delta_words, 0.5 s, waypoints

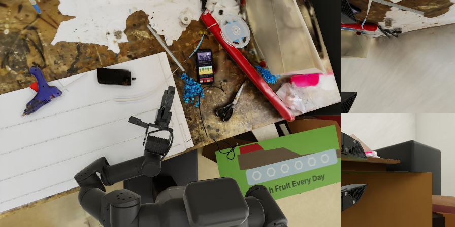R 743 1166 -443, 56 1 83, -1 100 -1, 47. L 140 870 144, 23 0 97, 0 -100 0, 108. Camera 1066, 16 99 3, 99 -16 0

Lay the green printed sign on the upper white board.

R left 3 up 1 away 15 ccw 1 close 20 L right 0 close 1
